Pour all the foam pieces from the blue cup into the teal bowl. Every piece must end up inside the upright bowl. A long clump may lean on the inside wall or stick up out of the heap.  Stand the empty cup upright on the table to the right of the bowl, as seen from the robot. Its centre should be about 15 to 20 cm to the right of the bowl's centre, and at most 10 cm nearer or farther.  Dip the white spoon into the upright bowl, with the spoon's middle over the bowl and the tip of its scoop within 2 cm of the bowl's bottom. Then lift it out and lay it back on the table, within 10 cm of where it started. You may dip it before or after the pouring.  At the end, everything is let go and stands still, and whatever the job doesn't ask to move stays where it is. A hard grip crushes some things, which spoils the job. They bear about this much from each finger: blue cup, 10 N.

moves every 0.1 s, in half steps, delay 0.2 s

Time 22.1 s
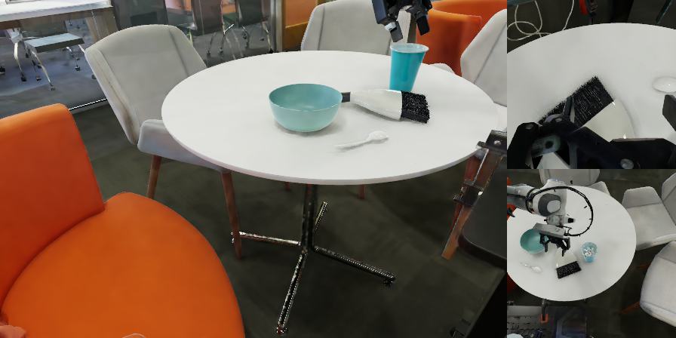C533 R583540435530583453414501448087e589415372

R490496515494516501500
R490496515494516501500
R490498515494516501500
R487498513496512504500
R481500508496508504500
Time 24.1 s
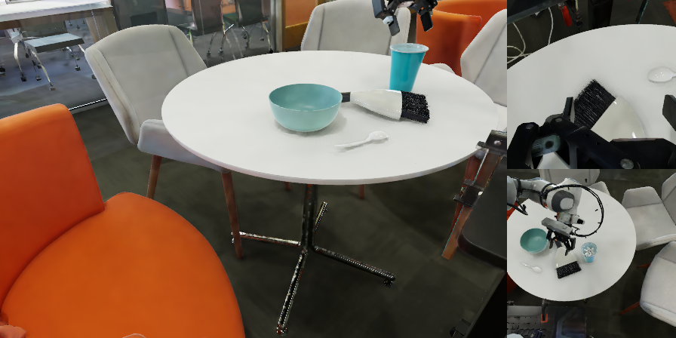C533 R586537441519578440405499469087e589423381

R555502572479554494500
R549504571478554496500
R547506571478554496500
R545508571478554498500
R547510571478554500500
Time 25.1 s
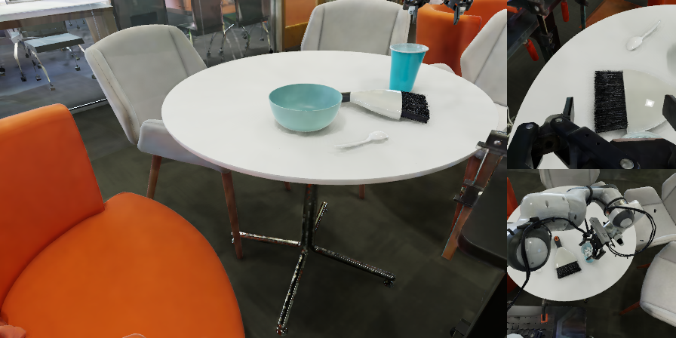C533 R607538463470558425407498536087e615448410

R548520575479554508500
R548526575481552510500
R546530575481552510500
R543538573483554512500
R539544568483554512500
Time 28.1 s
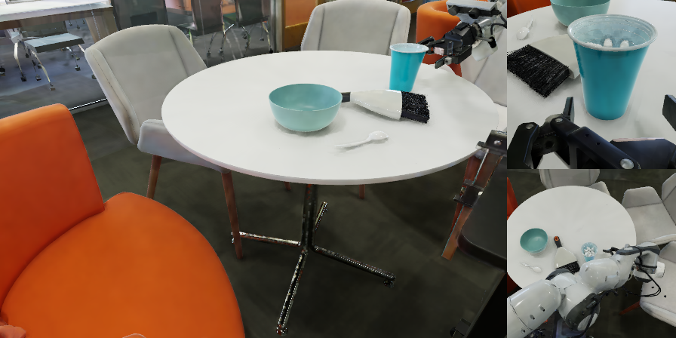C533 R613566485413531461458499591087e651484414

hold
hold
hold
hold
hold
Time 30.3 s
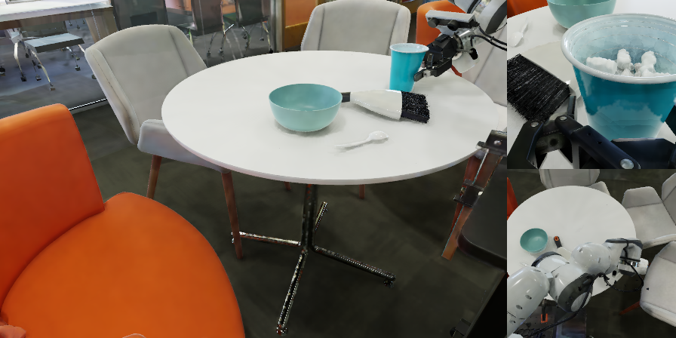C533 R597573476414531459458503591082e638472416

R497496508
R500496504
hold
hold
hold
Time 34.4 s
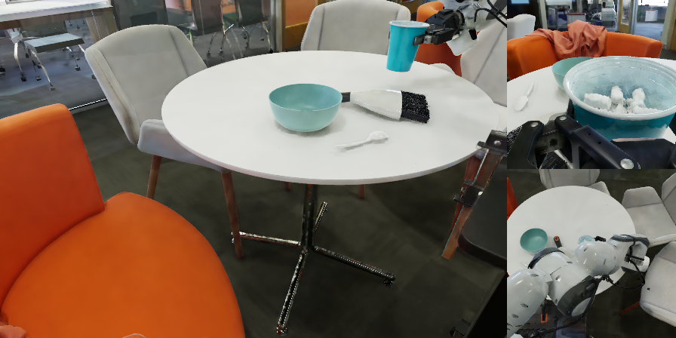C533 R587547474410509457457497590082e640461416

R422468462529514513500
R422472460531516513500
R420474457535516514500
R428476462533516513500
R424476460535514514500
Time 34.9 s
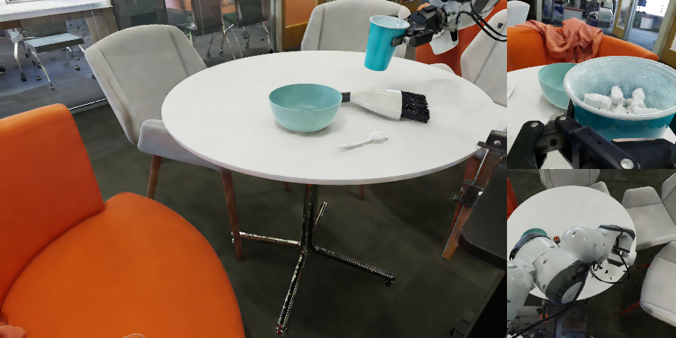C533 R572544467408510461460479589082e632449414

R420478461537514514500
R425480464533514511500
R423482464535516512500
R421484464537516512500
R429484466535514512500
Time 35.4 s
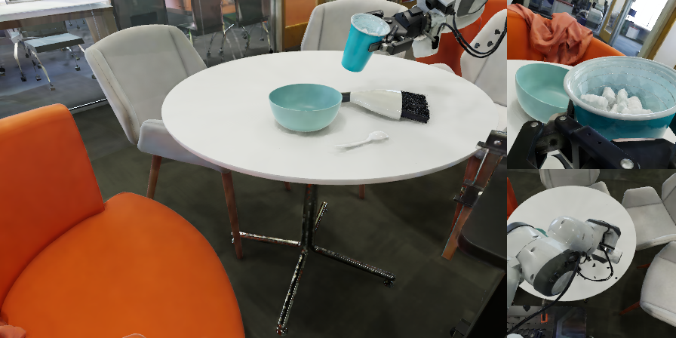C533 R556542460406509467466459584082e627441411

R427486466535514512500
R425488466537514512500
R431490471533514511500
R427492468535514512500
R425492470537514512500
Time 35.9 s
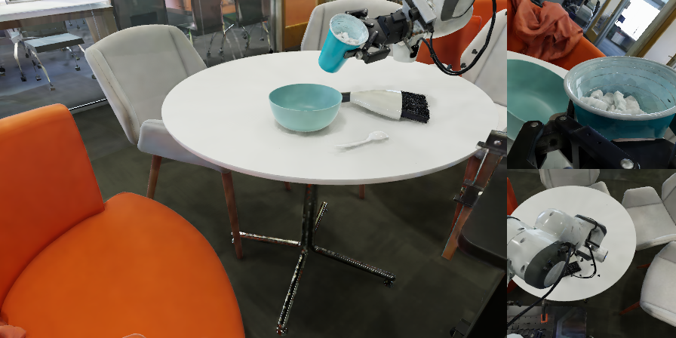C533 R541542453404508472474439575082e621437408

R430494473535514512500
R434494475533514510500
R442496478529514507500
R452496483525512507500
R459496488524512504500
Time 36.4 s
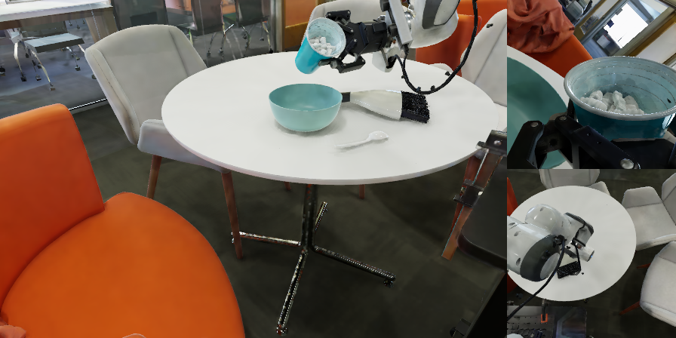C533 R527543447403505477482425563082e616436406

R469496493520512504500
R474496497516510504500
R480496500512510503500
R484498502510510501500
R486500503510510501500
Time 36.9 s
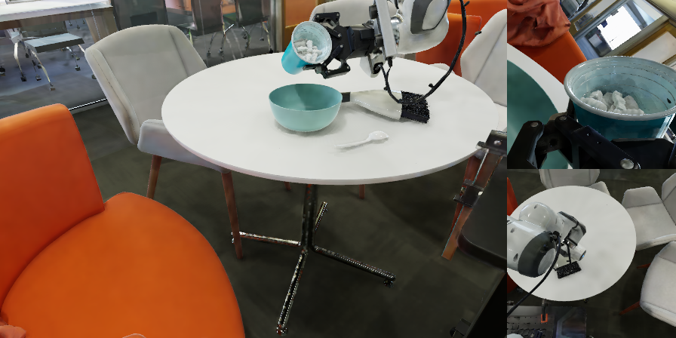C533 R520543443402503480486418556082e613436405

R484502502508508501500
R484502500508508501500
R488502503508508501500
R491502505506508501500
R497502508504508500500
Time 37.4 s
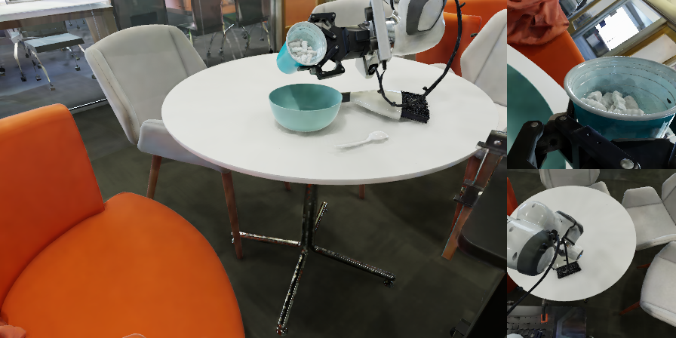C533 R517543442402503480487416553082e612436405

R499502510504508500500
R501502512504508500500
R501502510504508500500
R501502508502506498500
R502502504
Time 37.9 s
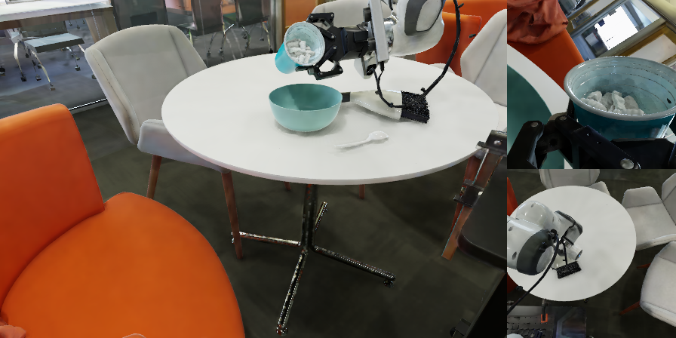C533 R516543442402503482488416553082e612436405

hold
hold
hold
hold
hold
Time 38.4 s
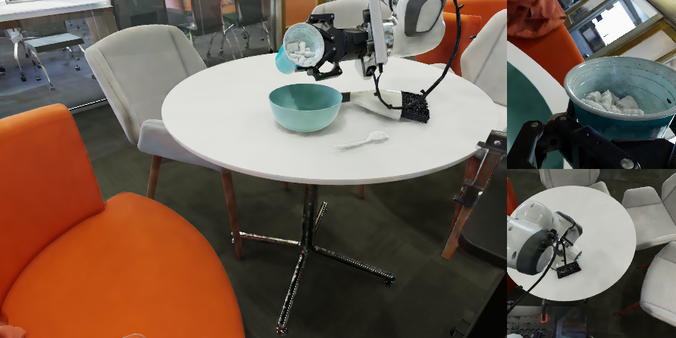C533 R516543443401503484489416552082e612436405

hold
hold
hold
hold
hold
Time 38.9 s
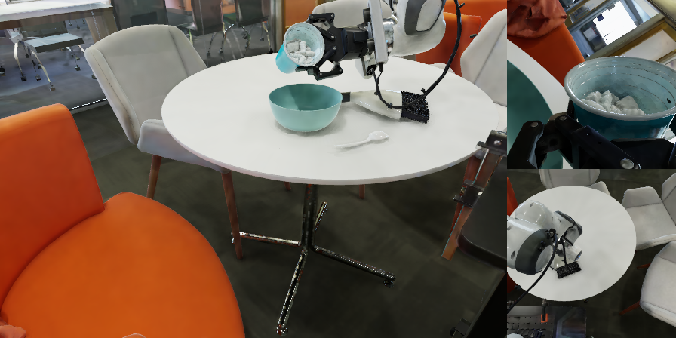C533 R516543443401504484488415552082e612435404

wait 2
R494496499516500504500
R490492499532500505500
R490494499551498509500
R494496499563498511500
R498498500573498512500
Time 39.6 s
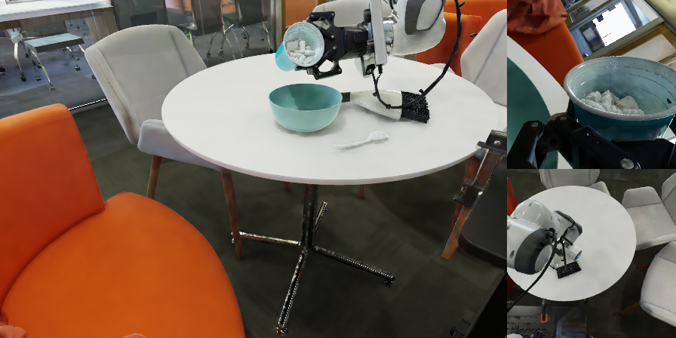C533 R515542443401504484490410542082e611435404

R500500502577498514500
R500500502577498514500
R500498500577498514500
R500498500575496514500
R500496500573496516500
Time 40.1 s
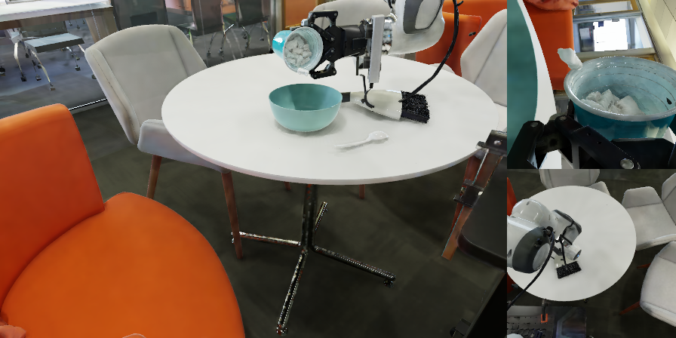C533 R515543443401505484496400497082e610434404

R500494500567496515500
R500494500563496515500
R500492500557496514500
R498492500553496514500
R498492500547498513500
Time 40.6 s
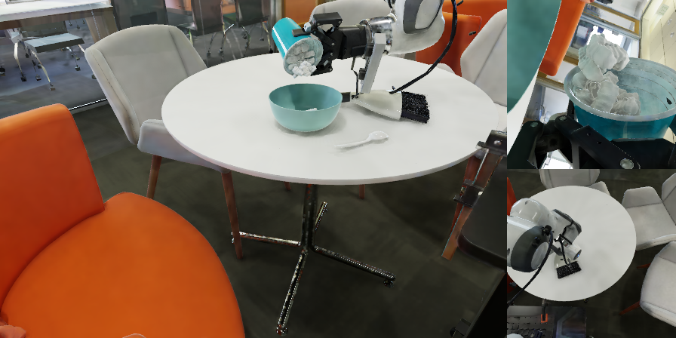C533 R515543443401506484501410457082e609434403

R498492500543498515500
R500492498529498511500
R500492498517498510500
R502494498509498507500
R500494498505498507500
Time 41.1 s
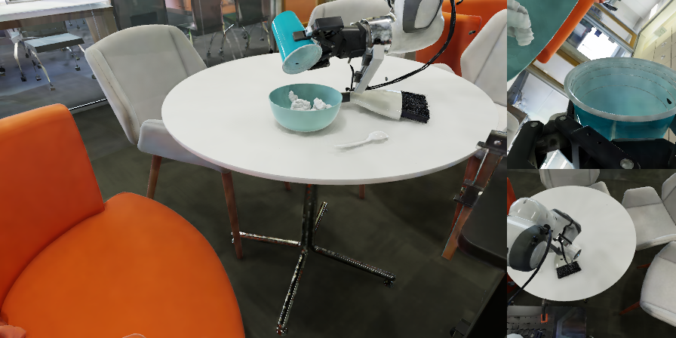C533 R515543443401506484505421438082e609434403

R500494498505498507500
R500492496505498507500
R500496498503498506500
hold
hold
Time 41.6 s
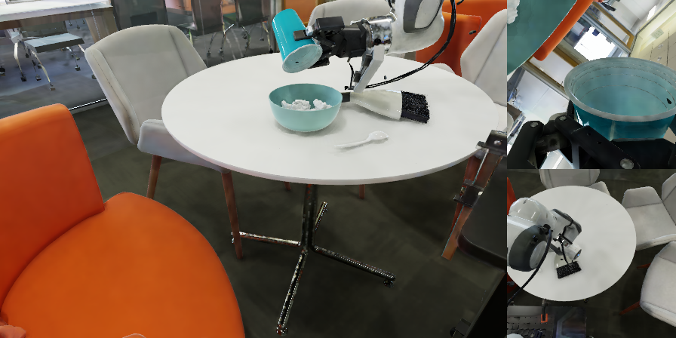C533 R515542443401505484507423436082e609434403

R500506498
R500506500
R500506500
R500504500
hold
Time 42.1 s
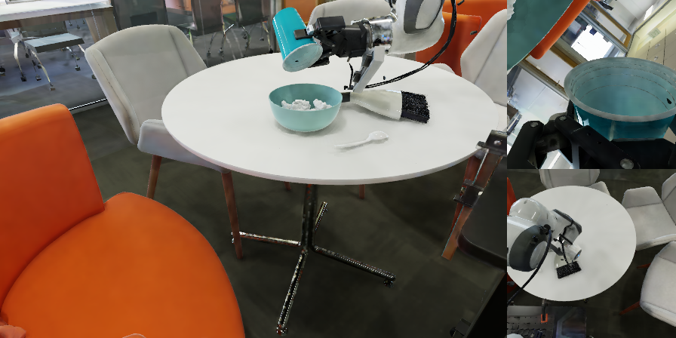C533 R515542443401504484508423436082e609434403

hold
R500500504
R500500504
hold
hold
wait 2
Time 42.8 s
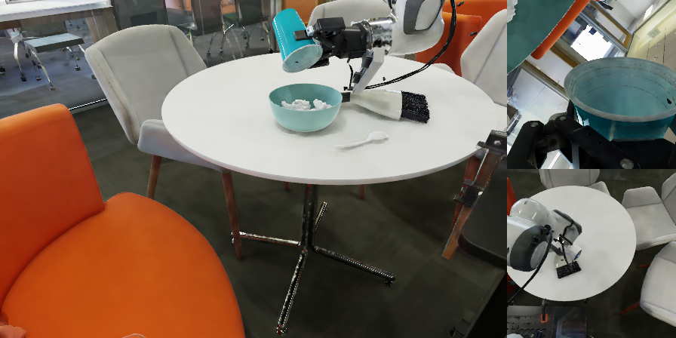C533 R515542443401503484508424436082e609435403

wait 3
R500498500476502496500
R500498500453502491500
R500498500413504485500
R500498500383504480500
R500498500366506478500
R498500498356506475500
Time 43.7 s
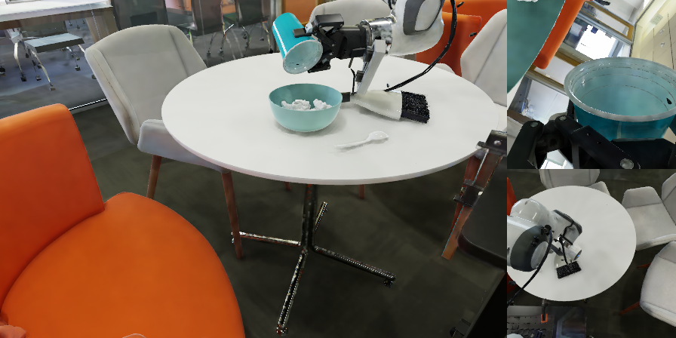C533 R515542443401503484503406465082e609435403

R498500498366504476500
R498502496378504477500
R503502506410502480500
R508502515435502483500
R517502532448504482500
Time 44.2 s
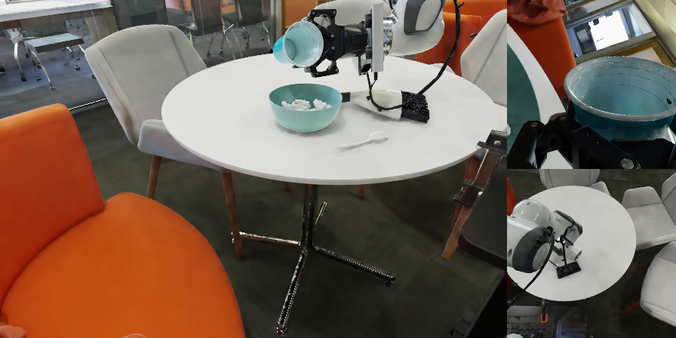C533 R516541444401501484492410542082e610435404

R521502546448504482500
R526502557448504480500
R528504561446504480500
R530510561446504478500
R528516561446502478500
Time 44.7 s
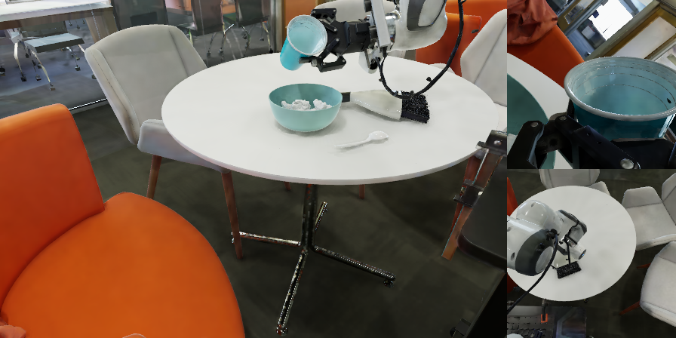C533 R520540452401503486488429569082e613436405

R526522559446502478500
R526526561446504480500
R526532561446504480500
R526536561446504480500
R524540561446504480500
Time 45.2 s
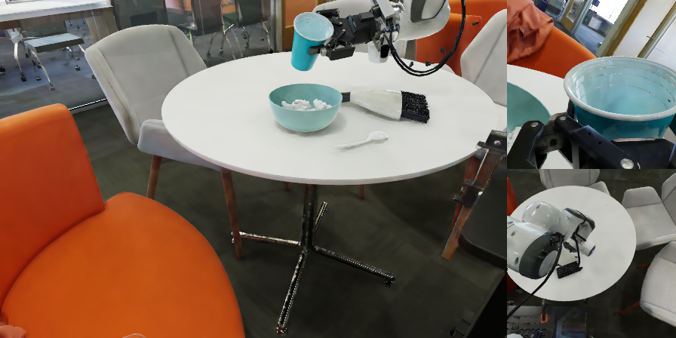C533 R526541463401508486484456588082e615438407

R524544561446504480500
R520550556446504480500
R520556554448504480500
R517572550459502486500
R514582544471502489500
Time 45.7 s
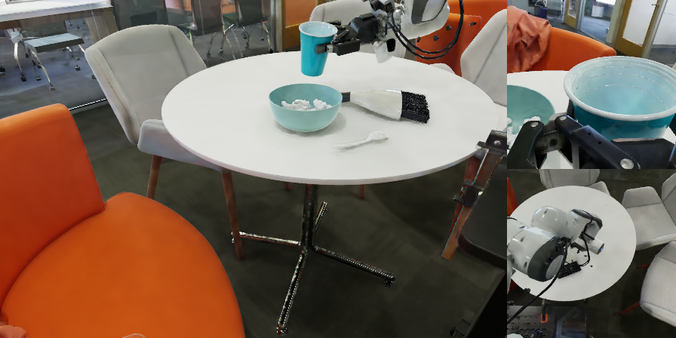C533 R531547472402512485484487598082e616445410

R509572533481502492500
R502566522488500495500
R498558516492500497500
R497538512494498497500
R501534510495498491500
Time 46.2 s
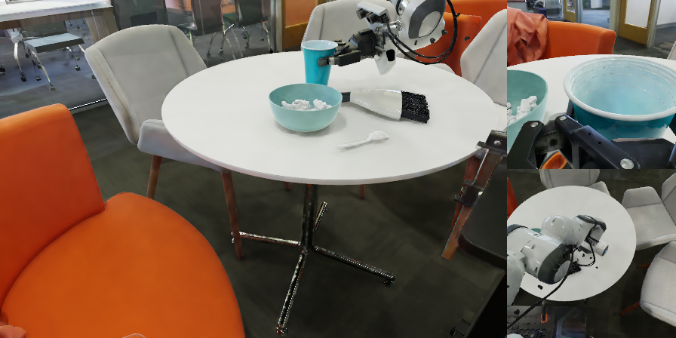C533 R534560477402514485485498599082e617456413

R505530509497498490500
R509528509497500486500
R509528509498500484500
R505526509497500486500
R503526506498500484500
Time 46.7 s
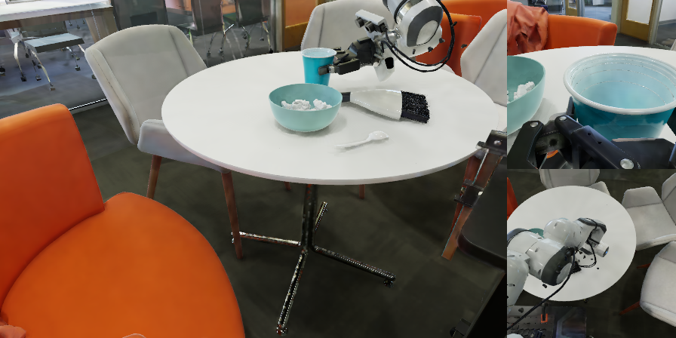C533 R535564478403517484484499599082e617460413

R503528506498502482500
R503530506500502480500
R506528505500502480500
R504522504498500484500
R502514502497500486500
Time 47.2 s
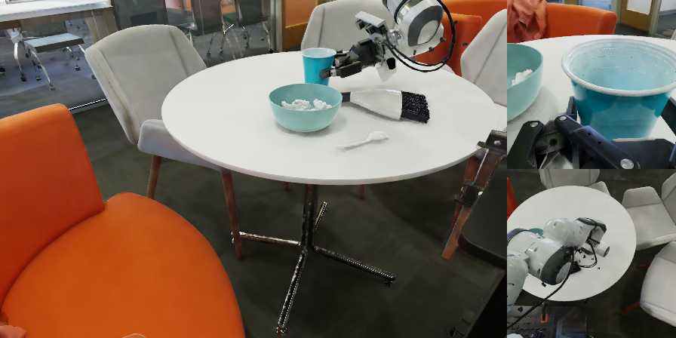C533 R536568478404522485484498599082e616460413

R500510504497502490500
R500508504497502490500
R500508504497502490500
R500508504497502490500
R498504502497502492500
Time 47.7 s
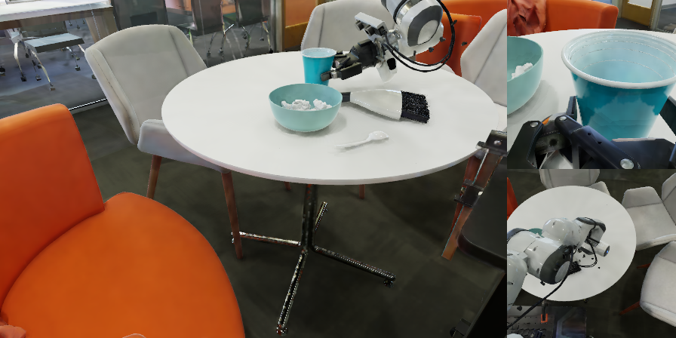C533 R537569478404524484484499599082e615460413

hold
hold
R502496498
R504496498
R504498496
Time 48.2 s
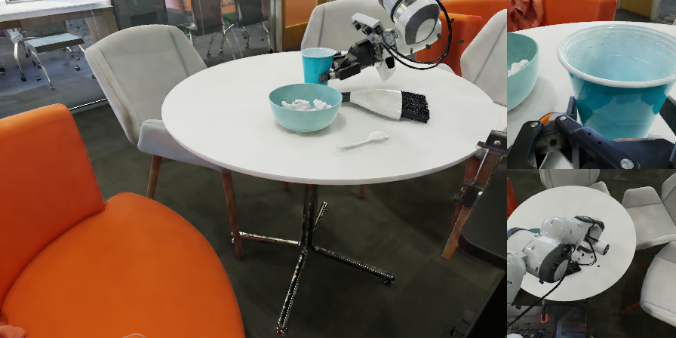C533 R536570479405528485484500599082e614460413

R503500494
R503500494
R500498496
hold
hold
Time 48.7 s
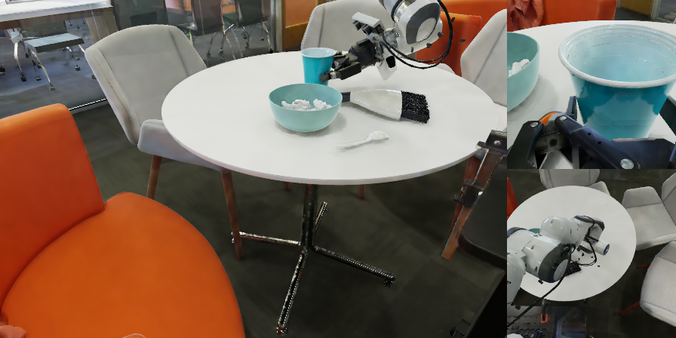C533 R536570479405528485484501599082e614459413

hold
hold
R500500500502500502505
R500500500502500502505
hold
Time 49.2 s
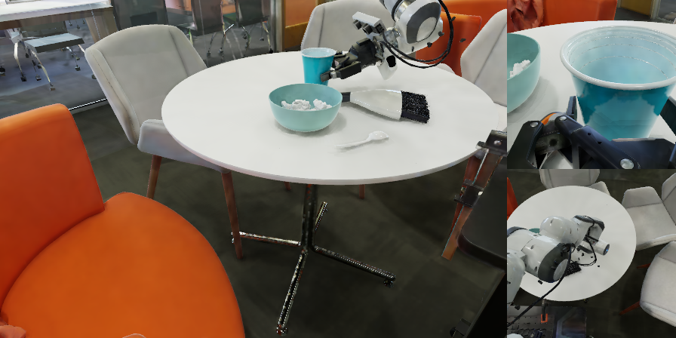C533 R536569479405528485484501599084e614459413

hold
hold
hold
hold
hold
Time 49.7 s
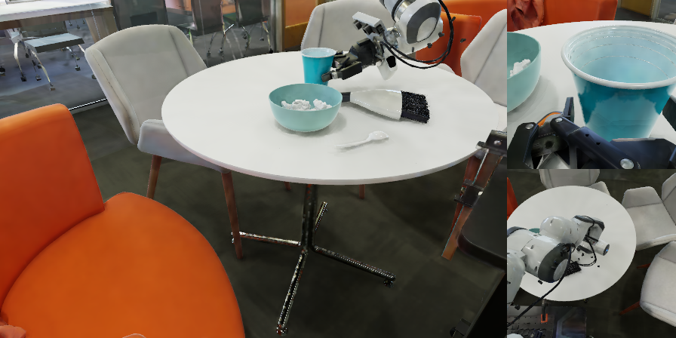C533 R536569478405528485484500599087e615459413

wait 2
R510500503
R522500504
R547488509500500496500
R567474509501498492500
R564470507501496492500
R558442500502496478500
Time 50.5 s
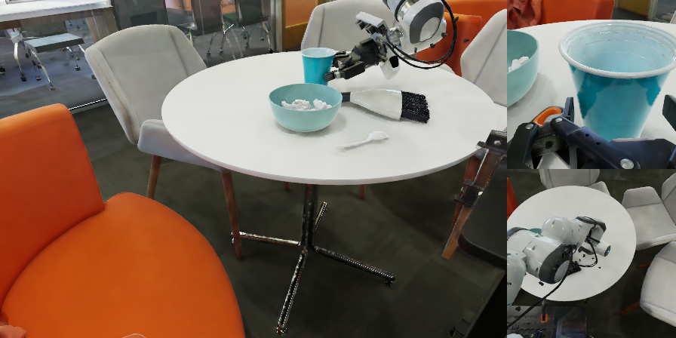C533 R541569480405529486486500599087e616457412

R549420495504496464500
R530398487503496450500
R512384483504498438500
R489380475507500434500
R475384467507502434500
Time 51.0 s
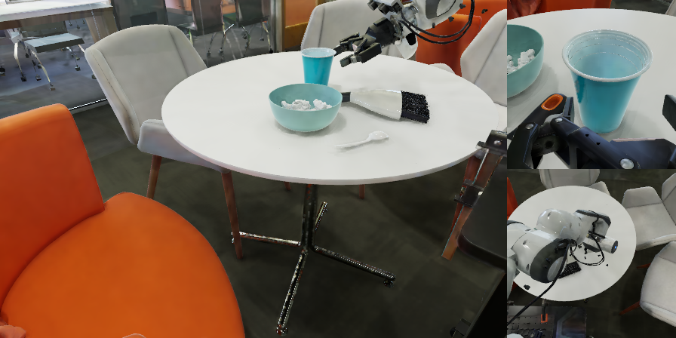C533 R550557483412545486484499599087e615442408

R472404463506502442500
R473426465505504450500
R490458477503504468500
R505484488500506480500
R518500498499506488500
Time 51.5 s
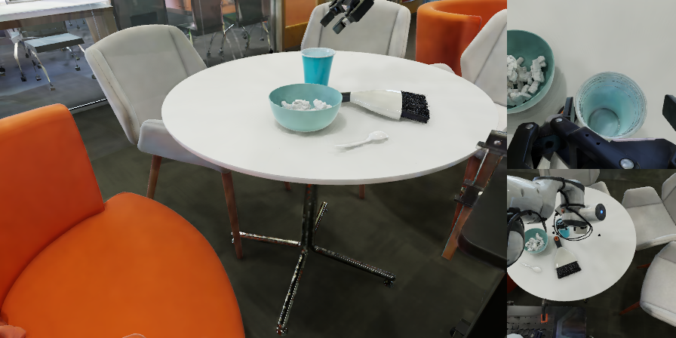C533 R541539478430571488482499598087e606422394

R522506504499504492500
R515502506499504492500
R507498507501502494500
R501496506
R498496504
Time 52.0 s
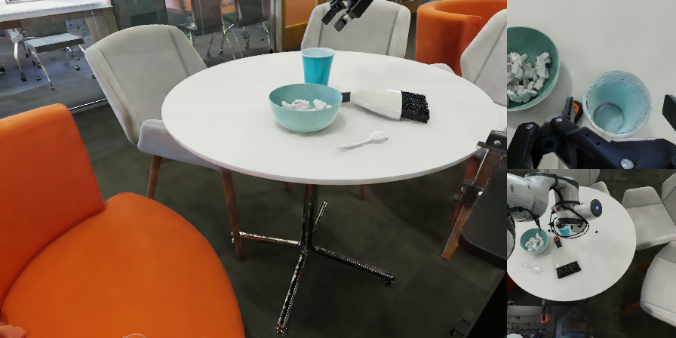C533 R544539477433573488483500599087e605419391

R496496502
R498498502
hold
hold
hold
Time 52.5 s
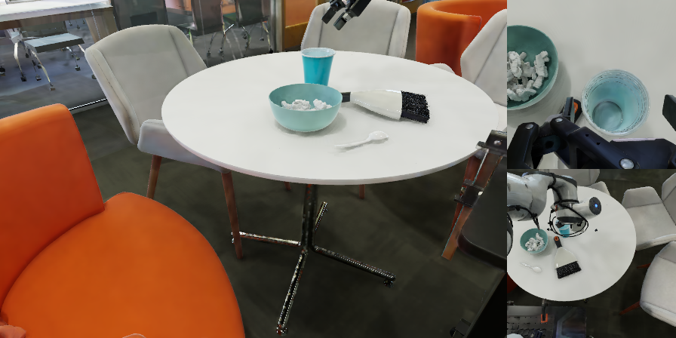C533 R543539477434574489484500599087e605419390

hold
hold
hold
hold
hold
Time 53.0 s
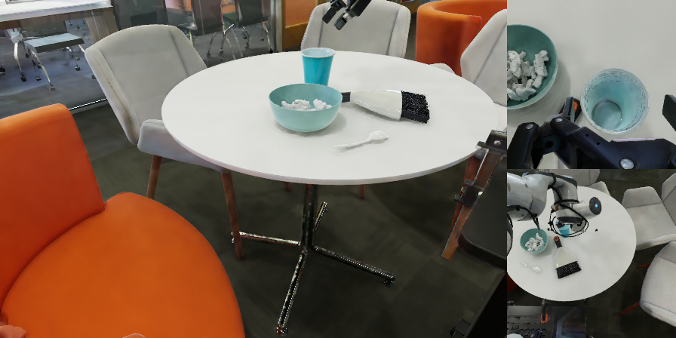C533 R544539478434574489484500599087e605419390

hold
hold
hold
hold
hold
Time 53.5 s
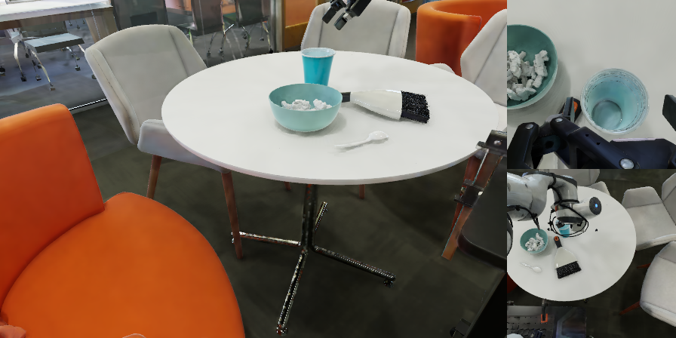C533 R544539478434574489484500599087e605419390

hold
hold
hold
